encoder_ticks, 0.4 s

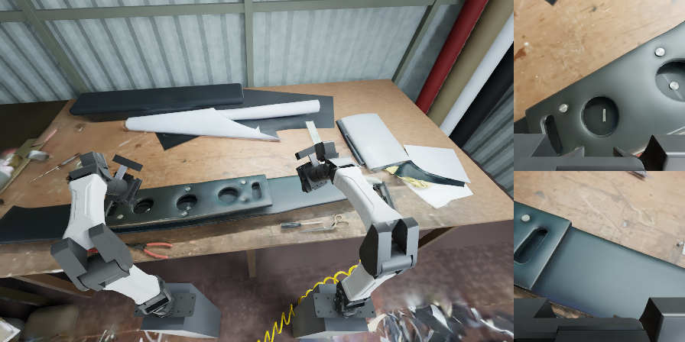R joints 11 95 84 -47 -11 -16, 380 -213 169, 48 28 -83, 50 -87 0, 38. L joints 30 92 85 -59 14 49, 312 471 180, 46 -2 -89, -33 -93 -16, 39. Camera -110 -13 872, 63 1 -77, 0 -100 0
2173,3133,3009,1513,1928,1866,38,2386,3094,3017,1374,2208,2600,39

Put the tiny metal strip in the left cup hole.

2173,3133,3009,1513,1928,1866,41,2386,3095,3012,1375,2206,2598,39
